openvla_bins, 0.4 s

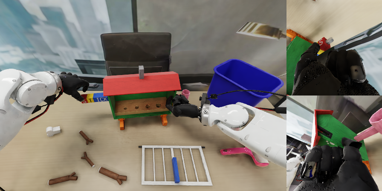R 136 10 617, -10 -52 85, 99 -8 7, 5, tips -12 -145 197, -11 -152 190, -21 -125 110, -6 -125 109, 8 -117 98. L -277 -2 602, 28 66 70, -10 -70 71, 43, tips -23 116 208, -10 169 202, -19 123 108, -9 124 94, 8 116 92. Camera 612, 0 -69 -72

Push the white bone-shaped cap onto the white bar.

128 128 128 128 128 128 0 128 128 128 128 128 128 128 128 128 128 128 128 128 128 128 107 123 96 125 106 123 124 128 128 128 128 128 128 128 128 128 128 128 128 128 128 128
